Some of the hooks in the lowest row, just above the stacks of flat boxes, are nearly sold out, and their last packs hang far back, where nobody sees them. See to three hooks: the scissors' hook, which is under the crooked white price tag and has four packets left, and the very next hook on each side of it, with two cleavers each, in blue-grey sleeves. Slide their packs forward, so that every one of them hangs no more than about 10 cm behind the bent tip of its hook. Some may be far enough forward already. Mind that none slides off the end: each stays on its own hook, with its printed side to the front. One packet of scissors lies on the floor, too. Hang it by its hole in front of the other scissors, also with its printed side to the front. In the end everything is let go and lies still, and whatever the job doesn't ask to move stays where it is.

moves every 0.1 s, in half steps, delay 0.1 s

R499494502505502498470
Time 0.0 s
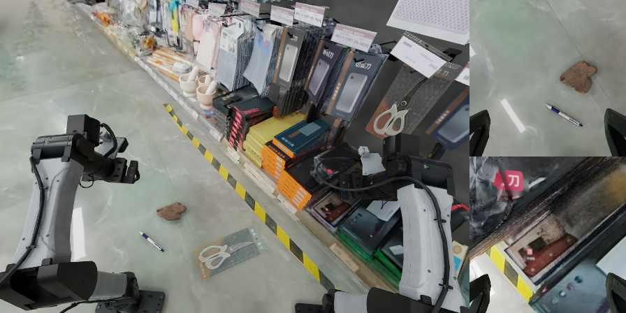C546 R596633337505588547600498495098 L417636350501590544600501495098

R497488505509504496470
R493474512521510491484
R489460517535516487500
R488446521544522483500
R495434525551526482500
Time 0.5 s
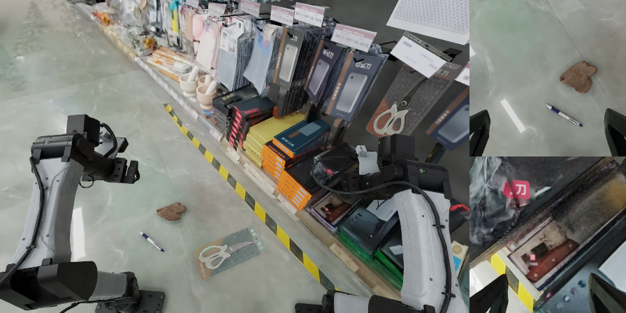C546 R593631338508585553600495493069 L417636350501590544600501495098

R501430532554530481500
R506432535554532481500
R508430536554534481500
R508424536556534481500
R509420534560536483500
